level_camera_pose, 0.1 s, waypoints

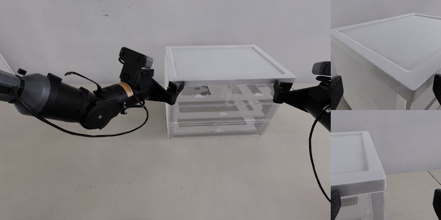R 348 233 358, 18 17 97, 98 -1 -19, 99. L -2 230 390, 62 17 77, 78 0 -63, 99. Camera 458, 0 66 75, 100 0 0
R587558339518517597598499481099 L500557348562517577578500437099

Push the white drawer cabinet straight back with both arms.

R586558348519517597598499481099 L498558356558519580581501441099
